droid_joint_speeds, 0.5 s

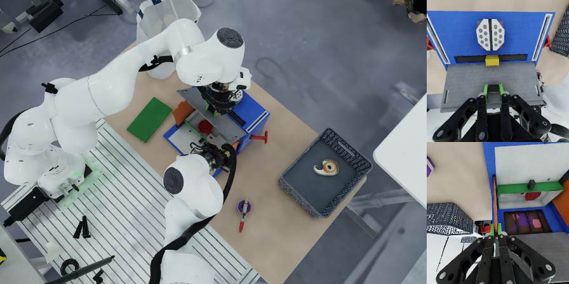R joints 29 -14 8 -140 -44 149 -107, 475 -111 181, 58 -2 -81, 3 100 -1, 5. L joints -43 37 20 -47 -17 75 -29, 546 13 258, -18 0 -98, -3 -100 0, 27. Camera 255 -259 1183, 21 20 -96, 68 -73 0

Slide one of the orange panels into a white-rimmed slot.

[0.05, -0.07, -0.03, 0.06, 0.12, -0.10, -0.13, 1.00, 0.00, 0.00, 0.00, 0.00, 0.00, 0.00, 0.00, 1.00]
